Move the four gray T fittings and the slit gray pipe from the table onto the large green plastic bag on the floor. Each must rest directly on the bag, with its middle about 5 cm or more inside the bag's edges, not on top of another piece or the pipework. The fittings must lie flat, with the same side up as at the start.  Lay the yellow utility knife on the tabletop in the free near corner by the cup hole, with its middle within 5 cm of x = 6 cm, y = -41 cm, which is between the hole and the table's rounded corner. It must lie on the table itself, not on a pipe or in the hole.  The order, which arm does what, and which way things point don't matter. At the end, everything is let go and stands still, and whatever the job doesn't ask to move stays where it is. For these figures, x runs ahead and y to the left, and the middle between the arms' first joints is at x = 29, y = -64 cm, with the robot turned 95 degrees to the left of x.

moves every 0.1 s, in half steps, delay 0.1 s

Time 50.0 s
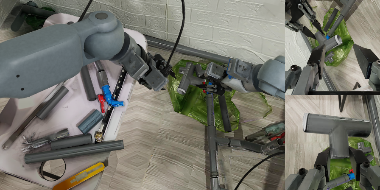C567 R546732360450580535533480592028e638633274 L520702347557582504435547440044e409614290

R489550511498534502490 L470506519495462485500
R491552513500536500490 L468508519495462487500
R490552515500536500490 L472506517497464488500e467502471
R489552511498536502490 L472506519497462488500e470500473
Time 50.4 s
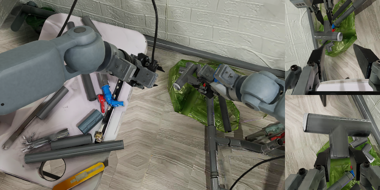C567 R545741365462579547557480580028e635641275 L513703352561577519459551424044e401617283

R494552516498536502490 L468508519495462489500
R496552518500538500490 L470508519495464487500
R494554518500538500490 L472508519497464488500
R492554515498536500490e456550520 L470508521497462488500e482506480
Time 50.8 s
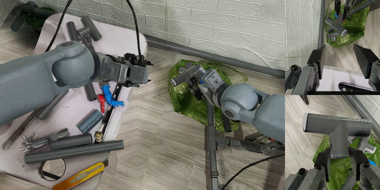C567 R544751369475579556576480561028e628652277 L506705357560572534486552416044e395619278

R496554518498538500490e452546521 L472508519495462485500e487500485
R498552520500538500490 L470510521495464487500
R496556516500538500490 L470510523497462490500
R498554518500538500490 L472510521497462488500
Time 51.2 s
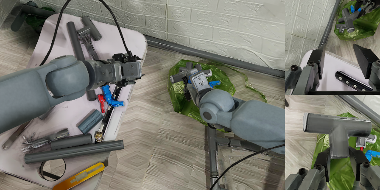C567 R544761372491579560590480538028e618662280 L499706363555568549515550415044e392621274

R498554518498538502490 L474508520495464485500e498502498
R500554520498538502490 L472510523495462487500e504492504
R502554520500540500490 L471508527497464490500
R502548516500534498490 L476508524497464488500
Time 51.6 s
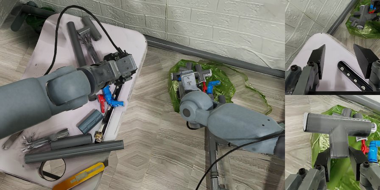C567 R543771377507579561597481513028e605673282 L493708369545564562543545422044e392623273

R503544512498530500490 L474510524495462487500e511506511
R505532511498522500490 L475510526495462487500e516496520
R503522506500516500490 L477506528499464490500
R504512502500508500490 L471510529499464488500
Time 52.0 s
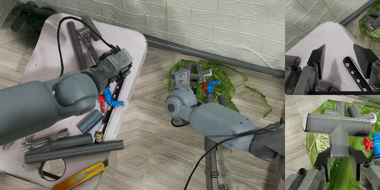C567 R543778379518579558598481495028e593679283 L487710374532563571567538436044e394625275

R500506498 L473512528495462487500e522506522
L473510532495462487500e527494531
L476504536499464490500
L468510535499462488500
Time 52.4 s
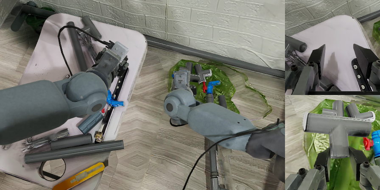C567 R543779380520579558598481493028e592679283 L481712380517562576585530457044e398627280

L473512532497462488500e533500531
L473510533497460488500e538488538
L472504537499462490500
L470508535497462488500
